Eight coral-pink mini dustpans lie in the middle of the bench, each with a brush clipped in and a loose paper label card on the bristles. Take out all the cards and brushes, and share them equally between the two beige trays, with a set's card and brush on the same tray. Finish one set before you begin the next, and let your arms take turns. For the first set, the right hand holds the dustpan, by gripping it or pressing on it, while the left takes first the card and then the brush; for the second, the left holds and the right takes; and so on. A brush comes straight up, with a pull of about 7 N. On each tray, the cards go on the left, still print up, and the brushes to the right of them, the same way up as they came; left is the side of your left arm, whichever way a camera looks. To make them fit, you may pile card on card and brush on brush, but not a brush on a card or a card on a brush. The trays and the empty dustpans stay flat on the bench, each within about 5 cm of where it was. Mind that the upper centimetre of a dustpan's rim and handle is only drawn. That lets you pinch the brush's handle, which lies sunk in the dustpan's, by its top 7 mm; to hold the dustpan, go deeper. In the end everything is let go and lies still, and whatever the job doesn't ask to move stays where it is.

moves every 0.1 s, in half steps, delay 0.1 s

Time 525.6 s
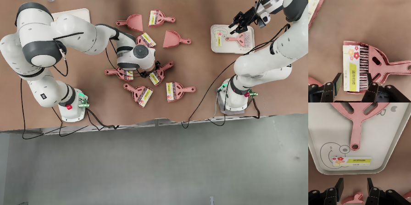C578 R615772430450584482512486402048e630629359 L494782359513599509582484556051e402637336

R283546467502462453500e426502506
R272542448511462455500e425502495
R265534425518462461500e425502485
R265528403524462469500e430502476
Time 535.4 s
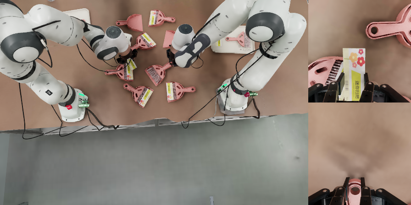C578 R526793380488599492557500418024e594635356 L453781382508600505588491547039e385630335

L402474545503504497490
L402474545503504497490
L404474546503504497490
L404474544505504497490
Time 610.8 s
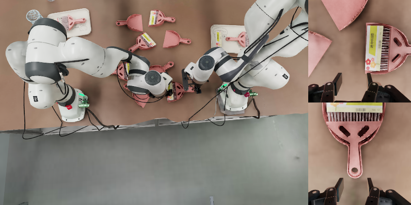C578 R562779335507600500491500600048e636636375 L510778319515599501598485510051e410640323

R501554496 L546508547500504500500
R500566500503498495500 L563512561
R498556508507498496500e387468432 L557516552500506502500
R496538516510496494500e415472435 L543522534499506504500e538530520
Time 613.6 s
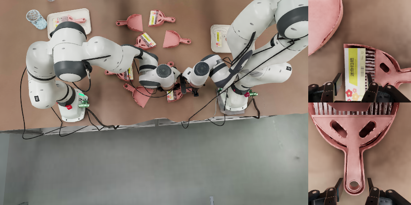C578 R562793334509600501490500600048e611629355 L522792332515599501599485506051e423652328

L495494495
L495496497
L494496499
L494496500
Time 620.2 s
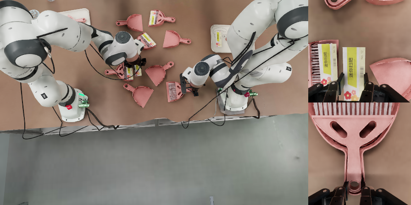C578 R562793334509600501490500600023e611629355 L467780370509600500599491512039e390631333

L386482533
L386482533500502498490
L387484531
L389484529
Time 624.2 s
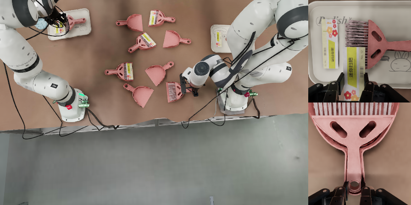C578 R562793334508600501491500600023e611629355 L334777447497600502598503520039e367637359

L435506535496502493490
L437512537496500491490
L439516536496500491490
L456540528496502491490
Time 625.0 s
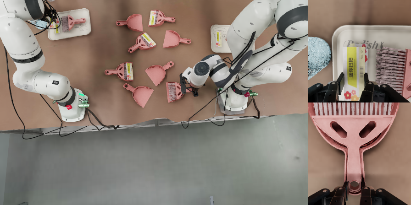C578 R562793334508600501491500600023e611629355 L316785457495600499598505521039e364647373

L517536498502502490490
L516518496504502491490
L516506496504502491490
L516500494505500489514
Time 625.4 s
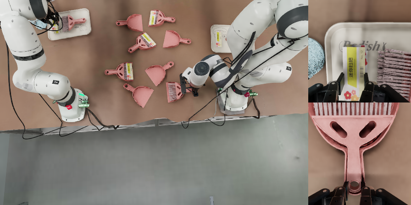C578 R562793334508600500491500600023e611629355 L316790457495600498598505520039e364651377

L516498494505500489510
L517500492505500489510
L517500492505502489500
L515500491504502491500
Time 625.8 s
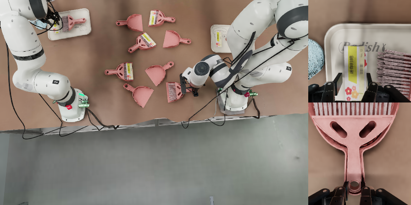C578 R562793334508600500491500600023e611629355 L316791457497600498598503520049e364651378

L511496490501500494500
L509494490
L509492490
L508492492
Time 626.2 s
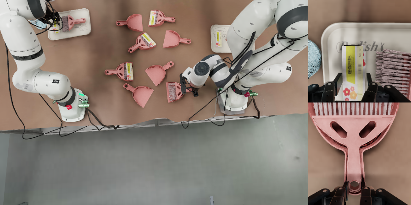C578 R562793334508600500491500600023e611629355 L317791457500600499598500520049e362651377

L506494493
L501496494
L499488498
L498478500
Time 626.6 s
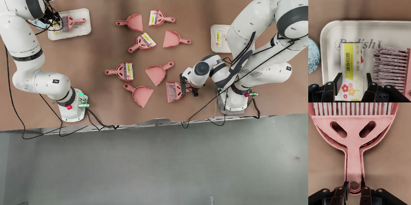C578 R562793334508600500491500600023e611629355 L318790456500600500598500520049e362649376

L498450500
L497432497
L496424493
L497442489
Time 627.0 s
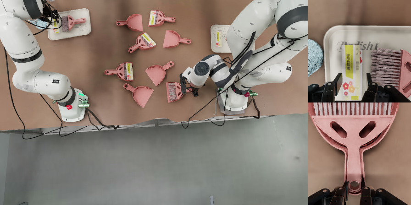C578 R562793334508600500491500600023e611629355 L318784458501600502598499520049e362647373

L498450485493498502500
L498460485493498504500
L498464485493498504500
L497468487493496504500
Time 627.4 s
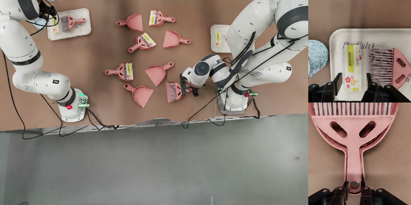C578 R562793334508600501491500600024e611629355 L318776458502600503598498518049e362643369

L497470487491496504500
L495474486491496504500
L495478488491496504500
L495478488491496504500
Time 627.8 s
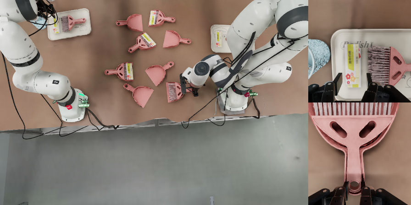C578 R562793334508600501491500600023e611629355 L319772458502600503598498518049e362641366

L492478490493496504500
L492482490493496504500
L492486490493496504500
L495492488491496504500
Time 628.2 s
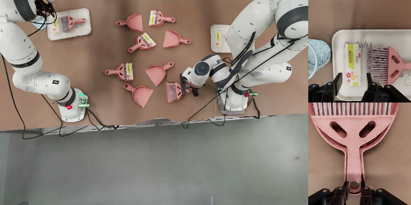C578 R562793334508600501491500600023e611629355 L319770458502600504598497518049e362640365

L495496488490496506500
L494496490490496506500
L492496490492496506500
L493496494493496504500
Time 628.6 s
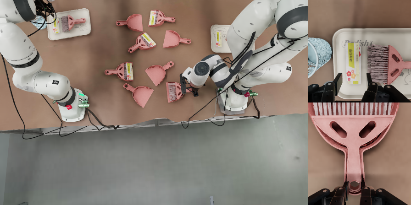C578 R562793334508600501491500600023e611629355 L319770457501600502598498519049e362640364

L494496499
L495498503
L497498505
L497500505
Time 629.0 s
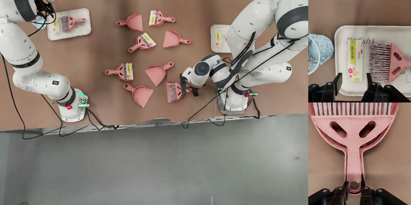C578 R562793334508600501491500600023e611629355 L318769456500600500598500520049e363640364

L499502506
L499504504
L499504504
L498506501
L498506501
L498506501
L499504504
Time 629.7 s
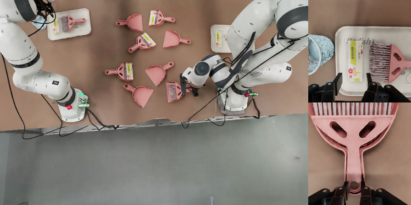C578 R562793334508600501491500600023e611629355 L318769456500600499598500520049e363640365

L499502504
hold
hold
hold
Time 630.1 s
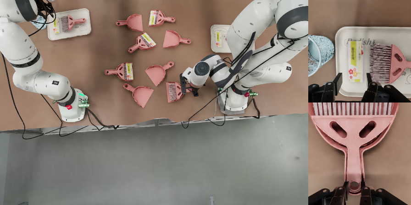C578 R562793334508600501490500600023e611629355 L318769456499600499598501520049e363640365

hold
L513500497503498497500e498494491
L551500488502492492500e500486477
L606498473504482484500e501472455
L668492450504474476500e501454424
L716482423505466470500e501440391
L739468396506462469500e500430362
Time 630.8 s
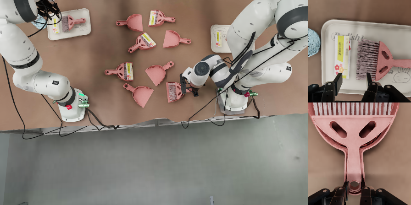C578 R562793334508600501490500600023e611629355 L336771453507600497595494530049e364637360

L737458371505458470500e497430340
L720456350504458476500e494434329
L687460341503460482500e493446327
L649468346503464488500e492458337
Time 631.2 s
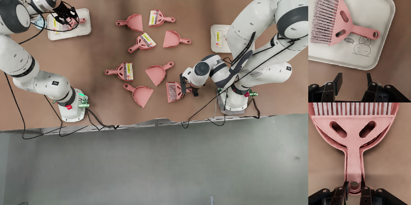C578 R562793334508600501490500600023e611629355 L366768440518598497588485546049e365631347

L605476366504470493500e491470357
L560484402507476496500e492480386
L524488440509484498500e494488420
L502490469509488498500
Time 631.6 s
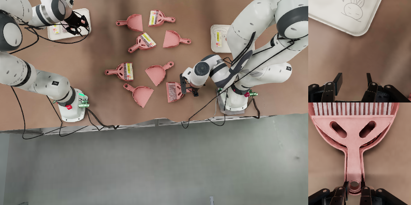C578 R562793334508600501490500600023e611629355 L384765422521598497581484557049e365627332

L495492486509492498500
L496494493509494498500
L500496494509496498500
L501496494508496500500
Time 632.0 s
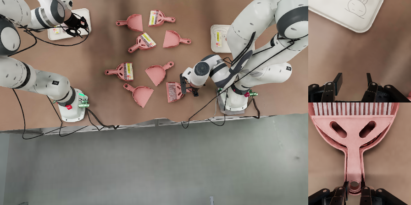C578 R562793334508600501490500600023e611629355 L384765420522598499579483559049e364626328

L500496492506498500500
L500496494
L499496498
hold
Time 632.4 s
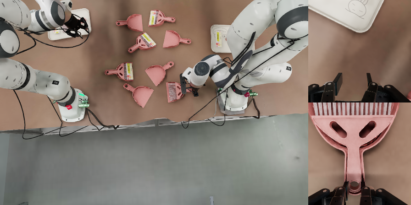C578 R562793334508600501490500600023e611629355 L384764419522598502578481560049e364626326

hold
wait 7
L503504503e502500507
L512504509500498500500e503502511
L529506518502494500500e507502520
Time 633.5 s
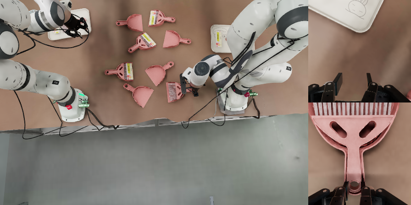C578 R562793334508600501490500600023e611629355 L384764419522598502578481559049e364626325

L547508526501490502500e511502528
L572510535503486503500e517504539
L594512543503482503500e524506550
L616514546504478501500e533510558
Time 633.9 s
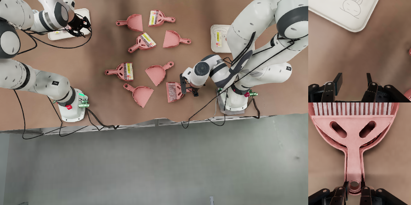C578 R562793334508600501490500600023e611629355 L392764422521598506576480562049e366626328

L637518545504474499500e539512564
L656520542505472495500e547516568
L677522533506470493500e554520570
L697524521505468489500e561524569
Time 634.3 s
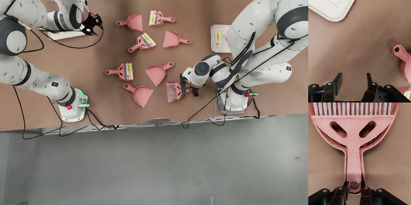C578 R562793334508600501490500600023e611629355 L410766427521597511570477568049e371627333

L713526507504468484500e570528565
L728528490503466482500e579532562
L737528470502464478500e587536555
L740530450498464475500e593540549
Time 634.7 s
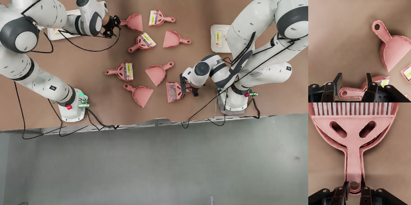C578 R562793334508600501490500600023e611629355 L441768425526595518558470576049e380630340

L744530426495464470500e597544541
L742530403490464466500e601548532
L737528381486464465500e602552522
L727528362482464464500e602554512
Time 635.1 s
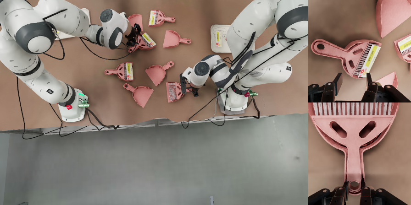C578 R562793334508600501490500600023e611629355 L477771411537591521540465584049e393636345

L715524346478464464500e600556503
L697524334474466463500e598558496
L678522327472466464500e594558489
L659520324469468467500e587558481
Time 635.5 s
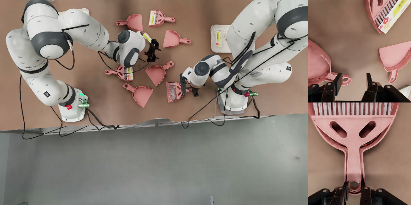C578 R562793334508600501490500600023e611629355 L507774385550585518521469593049e406642344

L639520327469470469500e583556474
L622516331468472471500e575554472
L605514341468476473500e567552472
L589512355471478476500e559548472
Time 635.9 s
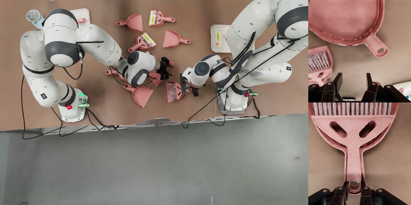C578 R562793334508600501490500600023e611629355 L528776354560579512501484599049e418650339

L573510376472482480500e550544474
L560506396477484484500e541538477
L547504421481488487500e534532482
L536502449486490490500e524524488
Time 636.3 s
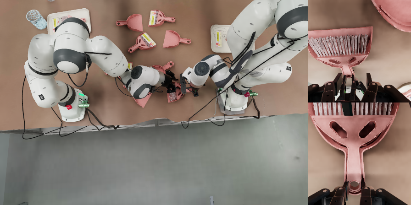C578 R562793334508600501490500600023e611629355 L535778336566575507493496600049e423654336

L525502473491492494500e517518492
L519500488495496495500
L516500496
L513500497
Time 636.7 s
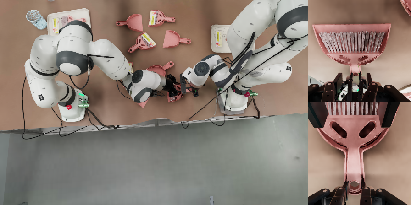C578 R562793334508600501490500600023e611629355 L537778333567574506491499600049e425656335

L513500497
L513498497
L512498495
L509500496
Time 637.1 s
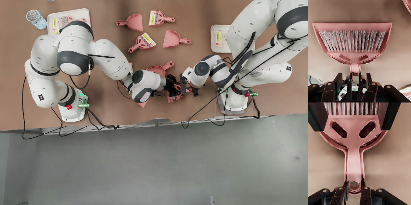C578 R562793334508600501490500600023e611629355 L538778333567574507490500599049e425656335

L505500497
hold
hold
hold
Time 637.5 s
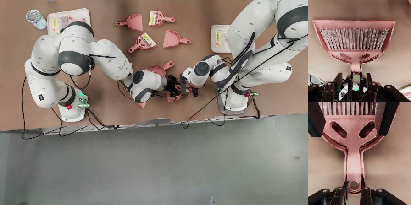C578 R562793334508600501490500600023e611629355 L539778333568573506490501599049e426657335

hold
hold
hold
L514510503502500500488
L530520504502498500488
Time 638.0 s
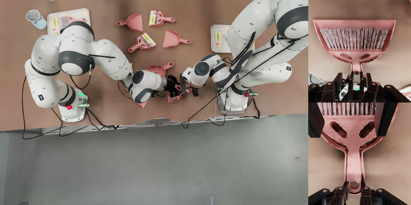C578 R562793334508600501490500600023e611629355 L539778332568573506490501600048e426657335

L544530505502498500492
L549538500
L546540497
L538534497
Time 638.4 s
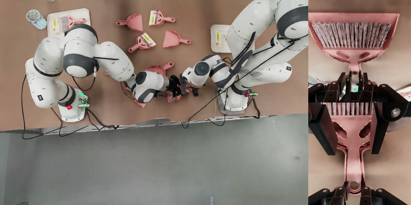C578 R562793334508600501490500600023e611629355 L543780334569572507489500599038e429661334

L529532499
L521528499
L517526498
L515526498
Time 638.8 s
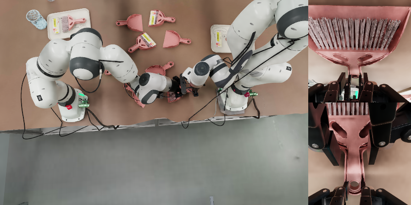C578 R562793334508600501490500600023e611629355 L547784334569572508488500599038e432665334

L513524497
L511522497
L509522496
L507516496
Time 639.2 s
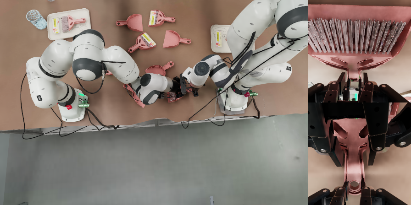C578 R562793334508600501490500600023e611629355 L548787334569572508488501599038e434668334

L507512498
L505508497
L505506497
L503504497503504505500
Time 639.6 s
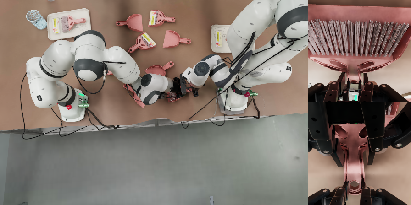C578 R562793334508600501490500600023e611629355 L549788334569572508488501599038e434669334

L503504497503504505500
L501504496
L500504498
hold
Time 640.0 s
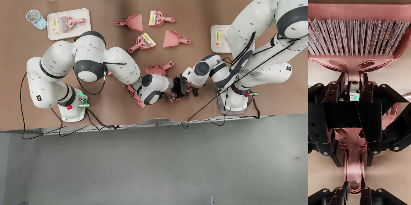C578 R562793334508600501490500600023e611629355 L549789333568573507489500599038e435669333

hold
hold
hold
hold
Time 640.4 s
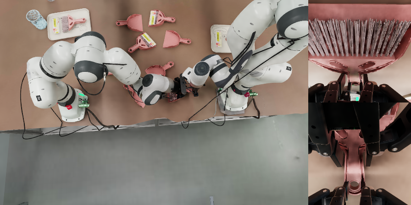C578 R562793334508600501491500600023e611629355 L549789333567573507489500599038e435669332

hold
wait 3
L498498500500500500462
L498496500500500500462
L498498500500500500466
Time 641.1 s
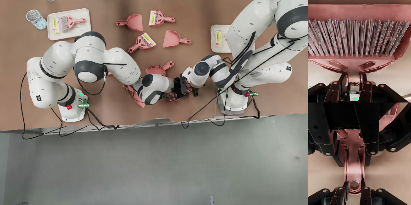C578 R562793334508600501491500600023e611629355 L549789334567573508489500599029e435669332

L498498500500500500477
L498498500500500500482
L498498500500500500482
L498484500500500500482
L498470500
L498454500
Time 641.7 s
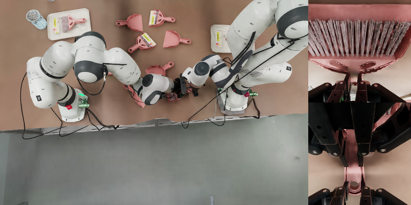C578 R562793334508600501491500600023e611629355 L549789333567574507489500599017e434669332

L498442500
L484432500
L469430498
L437446505499502504490
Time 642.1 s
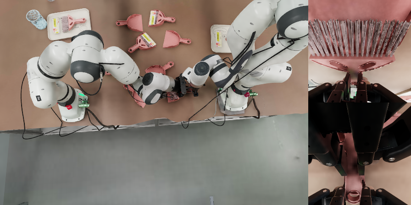C578 R562793334508600501491500600023e611629355 L550781334568573508489500599017e431664331

L412460515498500508490
L399470522498500510490
L402472545497498514490
L407472567498498516490
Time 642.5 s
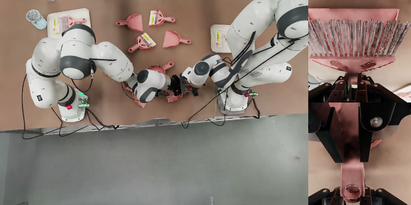C578 R562793334508600501491500600023e611629355 L542777334566575507490500599017e426657332

L414470579497498518490
R500500498500498500520 L417470576497500518490
R499500498500498500520 L418472570498500516490
R499500498500498500520 L420474564498502516490
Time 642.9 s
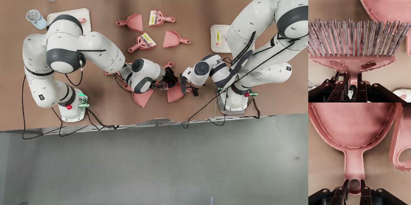C578 R562793334509600501491500600028e611629355 L531774346560580507487500599017e418648335

R499486498501500496511 L420480564498502514490
R498472500500500492500 L419480566498502514490
R496460501501502488500 L422482565501502513490
R480442513499508487500 L422484563501504513490
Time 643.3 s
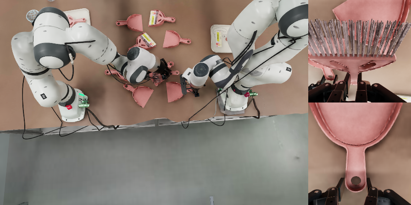C578 R563792334512599503488499599043e613630358 L521771358554584507486501599017e410642337

R467428523497514487500 L423484561501504511490
R461418531498518485500e573534601 L423486559499504510490
R449436545496522493507e553528575 L421486560500504508490
R442456555496524499507 L421488560500504508490
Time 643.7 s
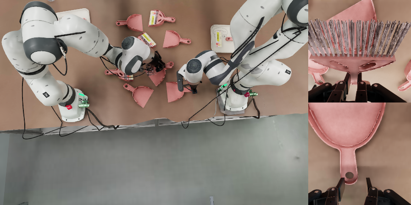C578 R560784338520598504493498600044e621632368 L511769369550587507485501599017e403638339

R439474567497526503505 L423488561502504507490
R441488576499526504500 L423490559502504507490
R440494582501526504500 L424490557501504504490
R439498586502524507500 L424490555501502504490
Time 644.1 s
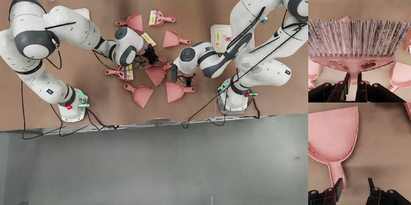C578 R550780348518598498506500600050e623635374 L499768381546588506485501599017e395636342

R435500586504524507500 L424490557
R428500587506524510500 L424492557
R426502586506524510500 L425492557
R424500588506524510500 L424492557501502502490
